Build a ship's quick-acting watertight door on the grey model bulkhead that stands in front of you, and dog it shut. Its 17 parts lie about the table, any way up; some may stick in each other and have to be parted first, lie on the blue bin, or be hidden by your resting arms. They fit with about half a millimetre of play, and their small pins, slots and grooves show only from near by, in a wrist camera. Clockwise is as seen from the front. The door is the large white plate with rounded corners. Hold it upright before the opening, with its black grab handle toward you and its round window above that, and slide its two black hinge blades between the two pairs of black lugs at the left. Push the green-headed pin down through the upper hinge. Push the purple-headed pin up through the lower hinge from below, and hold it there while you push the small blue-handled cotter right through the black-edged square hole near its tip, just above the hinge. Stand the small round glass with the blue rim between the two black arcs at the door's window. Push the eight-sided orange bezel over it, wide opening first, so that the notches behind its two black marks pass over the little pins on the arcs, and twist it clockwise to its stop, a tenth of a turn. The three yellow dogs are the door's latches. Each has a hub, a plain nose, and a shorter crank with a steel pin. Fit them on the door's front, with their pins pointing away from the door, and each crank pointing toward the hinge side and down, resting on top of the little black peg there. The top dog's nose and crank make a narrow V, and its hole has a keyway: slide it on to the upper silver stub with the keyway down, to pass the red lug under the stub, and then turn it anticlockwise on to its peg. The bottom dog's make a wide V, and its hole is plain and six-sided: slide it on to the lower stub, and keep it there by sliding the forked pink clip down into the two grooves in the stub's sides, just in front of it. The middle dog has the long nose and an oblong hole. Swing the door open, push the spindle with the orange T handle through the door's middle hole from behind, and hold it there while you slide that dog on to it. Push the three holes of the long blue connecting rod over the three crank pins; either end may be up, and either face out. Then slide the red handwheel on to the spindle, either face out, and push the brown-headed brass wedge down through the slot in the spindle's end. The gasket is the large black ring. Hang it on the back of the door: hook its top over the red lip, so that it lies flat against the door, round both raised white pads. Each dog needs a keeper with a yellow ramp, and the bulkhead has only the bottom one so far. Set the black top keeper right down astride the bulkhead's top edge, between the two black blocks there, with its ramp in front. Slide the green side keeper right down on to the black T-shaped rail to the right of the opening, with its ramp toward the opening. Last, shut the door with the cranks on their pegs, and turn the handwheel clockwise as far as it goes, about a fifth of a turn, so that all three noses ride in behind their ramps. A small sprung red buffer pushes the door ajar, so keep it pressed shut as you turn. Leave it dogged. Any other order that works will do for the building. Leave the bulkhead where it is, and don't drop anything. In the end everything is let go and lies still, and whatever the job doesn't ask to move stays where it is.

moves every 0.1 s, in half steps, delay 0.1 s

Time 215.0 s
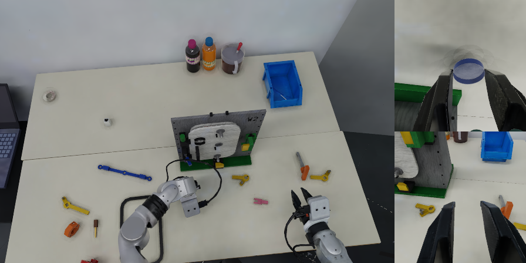C564 R566713311476533591597500525024e586706225 L484751322492596526405500469029e458696278

L545484468487504461490
L554486461486504455490
L558480461486504451490
L559470463488504451490
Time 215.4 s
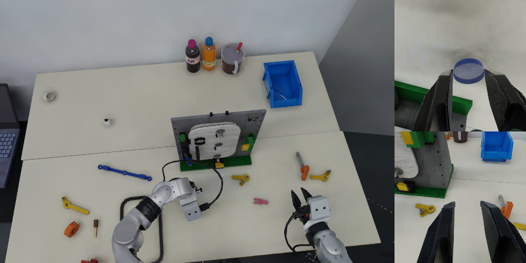C564 R566713311476533591597500525024e586706225 L491749316512597519407518469029e454696276

L563464465490504451490
L563456465492504451490
L561450467492504449490
L559440467492504449490
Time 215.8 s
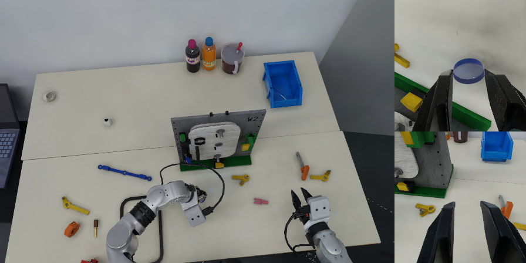C564 R566713311476533591597500525024e586706225 L501743310542590513416543468029e449698273

L559434467492504449490
L559426467492504449490
L557422469492504449490
L553418471492502449490
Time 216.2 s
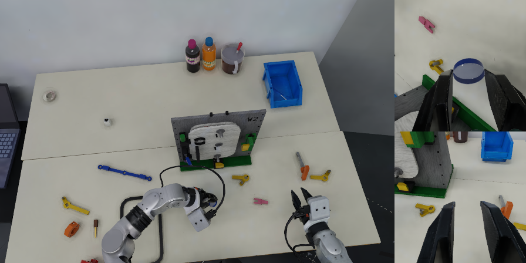C564 R566713311476533591597500525024e586706225 L511733305565575508430564468029e447700271

L549414470492502449490
L547408470492502449490
L543406470490502451490
L539404469490500451490
